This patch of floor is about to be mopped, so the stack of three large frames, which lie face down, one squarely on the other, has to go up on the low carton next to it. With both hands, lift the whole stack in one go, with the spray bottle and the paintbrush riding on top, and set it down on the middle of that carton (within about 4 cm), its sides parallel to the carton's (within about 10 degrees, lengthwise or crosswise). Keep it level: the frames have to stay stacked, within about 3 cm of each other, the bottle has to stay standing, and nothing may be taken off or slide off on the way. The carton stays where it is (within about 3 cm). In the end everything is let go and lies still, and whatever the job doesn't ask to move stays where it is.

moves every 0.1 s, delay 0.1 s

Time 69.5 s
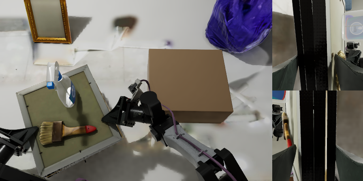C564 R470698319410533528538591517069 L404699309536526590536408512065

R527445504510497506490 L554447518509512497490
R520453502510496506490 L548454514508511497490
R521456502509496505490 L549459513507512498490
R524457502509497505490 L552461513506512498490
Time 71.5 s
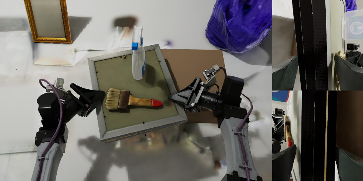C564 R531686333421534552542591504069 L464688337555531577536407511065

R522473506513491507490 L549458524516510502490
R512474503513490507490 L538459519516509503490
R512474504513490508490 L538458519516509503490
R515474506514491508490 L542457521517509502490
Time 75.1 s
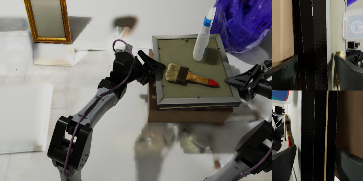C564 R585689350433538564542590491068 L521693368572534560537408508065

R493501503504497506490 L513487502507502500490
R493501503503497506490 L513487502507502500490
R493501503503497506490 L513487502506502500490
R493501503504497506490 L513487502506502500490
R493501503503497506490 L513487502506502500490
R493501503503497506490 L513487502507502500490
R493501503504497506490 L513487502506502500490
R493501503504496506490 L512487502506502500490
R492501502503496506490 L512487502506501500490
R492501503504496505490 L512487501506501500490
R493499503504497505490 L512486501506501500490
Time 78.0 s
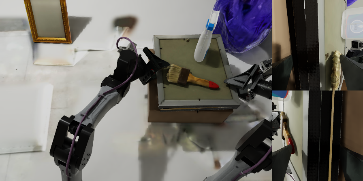C564 R586692350433539563548587497085 L523692369571536560543410504086

R514500497500505508500 L475496512501494501500
R515499496500507508500 L472494512500494502500
R518495489500509509500 L465490507500495502500
R519492479498511509500 L459486501500495502500
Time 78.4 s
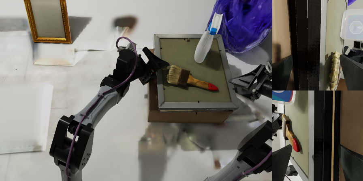C564 R590689349436537567549587500085 L523692369572536559543410503086

R519494473497510508500 L455483496500495501500
R516498474496508509500 L458483492501496500500
R512503477496506509500 L471485487
R511507482496504507500 L480490485
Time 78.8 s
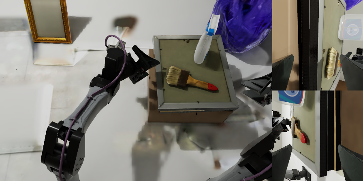C564 R597683343442533574547588499085 L513688368569537562544411504086

R509507485497504506500 L482493488
R508506488497503505500 L482494491498499498500
R507505489497503506500 L482494492
R507505489497502506500 L482494492
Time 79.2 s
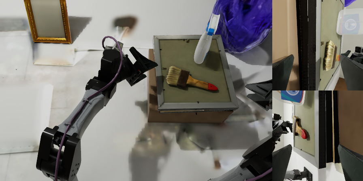C564 R600682339443531576546589498085 L510686365570537561544410503086

R508504490498502505500 L483494491
R509505491498503504500 L483494491499499499500
R509508492498503505500 L484494492
R506509493496502506500 L486496495
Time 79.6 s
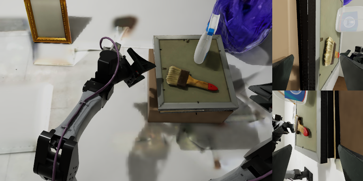C564 R601680337444530577546589499085 L508685362571536560544410503086

R504509495496502506500 L487497496
R504510497496501505500 L488498497
R503510497496501506500 L488498497499498499500
R504510497496502506500 L488498498499497499500
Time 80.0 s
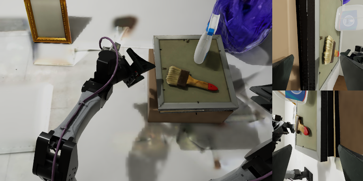C564 R601680336444530577546589499085 L508685362572536560544410503086

R504511497495502506500 L488498498499497499500
R503512497494502507500 L488497498499497499500
R503512497494502507500 L488497498499497499500
R503512497494502507500 L488497498499497499500
R503512497494502507500 L488497498499497499500
R503512497494502507500 L488496498499497499500
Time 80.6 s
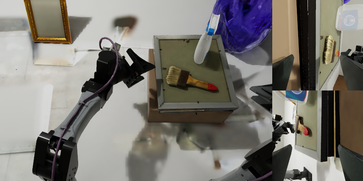C564 R601679336444529578546589500085 L508685362571537560544410503086

R503511497495502507500 L490496500
R503511498496501506500 L495498500
R501511499496500505500 L497501499
R501512500496500504500 L497501499
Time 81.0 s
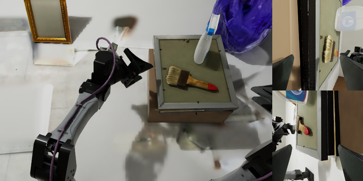C564 R602679336445529578544590498085 L506684362571536561543410503086

R502512501497500503500 L497501499
R502512501497500503500 L497501499
R502512500497500504500 L497501499
R502512500497500504500 L497501499
R502512501497500503500 L497501500
R502512501497500503500 L498500500
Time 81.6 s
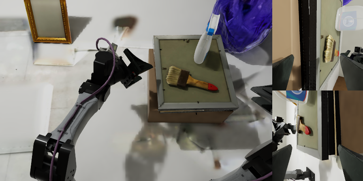C564 R602679335444529578544590497085 L506684361571536561543410503086

R502512501497500503500
R502512500497500504500
R502512500497500504500
R502512501497500503500
R502512501497500503500
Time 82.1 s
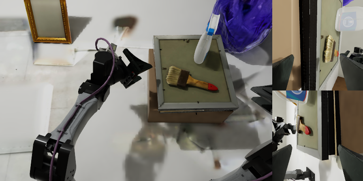C564 R602679335444529578544590497085 L505684361570536561543410504086

R502512500497500503500
R502512500497500504500
R502512500497500504500
R502512501497500503500
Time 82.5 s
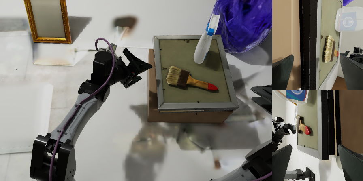C564 R602679335444529578544590497085 L505684361570536561543410505086

R502512501497500503500
R502512501497500503500
R502512500497500504500
R502512500497500504500
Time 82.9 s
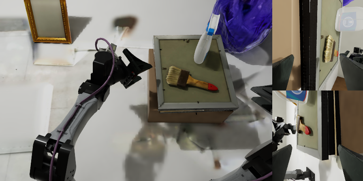C564 R602679335444529578544590497085 L505684361570536561543410505086

R502512501497500503500
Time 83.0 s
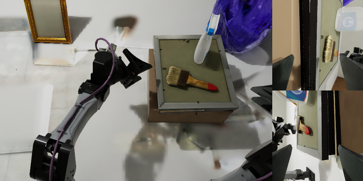C564 R602679335444529578544590497085 L505684361570536561543410505086

done
